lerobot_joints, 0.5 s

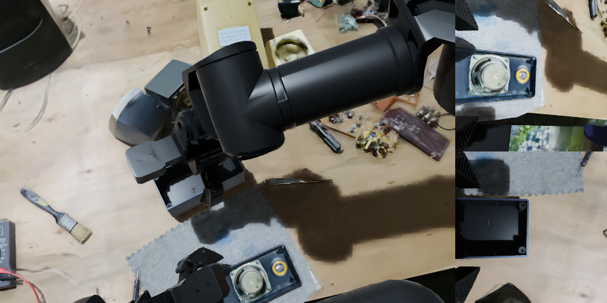R joints -86 -23 103 -106 -51 61 30, 383 16 58, -3 16 -99, 98 18 0, 101. L joints 0 50 -51 -150 4 65 -27, 165 -1 37, 8 -58 -81, -99 -14 0, 108. Camera 146 20 813, 33 -10 -94, -29 -96 0
{"right_j1.pos": -85.8, "right_j2.pos": -23.0, "right_j3.pos": 103.0, "right_j4.pos": -105.6, "right_j5.pos": -50.5, "right_j6.pos": 61.5, "right_j7.pos": 30.3, "right_grip.pos": 94, "left_j1.pos": 0.4, "left_j2.pos": 50.1, "left_j3.pos": -50.5, "left_j4.pos": -150.5, "left_j5.pos": 3.9, "left_j6.pos": 65.4, "left_j7.pos": -27.5, "left_grip.pos": 100}

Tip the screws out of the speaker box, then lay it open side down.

{"right_j1.pos": -84.3, "right_j2.pos": -22.6, "right_j3.pos": 103.8, "right_j4.pos": -104.3, "right_j5.pos": -49.5, "right_j6.pos": 60.1, "right_j7.pos": 29.7, "right_grip.pos": 89, "left_j1.pos": 3.5, "left_j2.pos": 52.7, "left_j3.pos": -46.3, "left_j4.pos": -152.2, "left_j5.pos": 5.9, "left_j6.pos": 61.5, "left_j7.pos": -27.6, "left_grip.pos": 100}
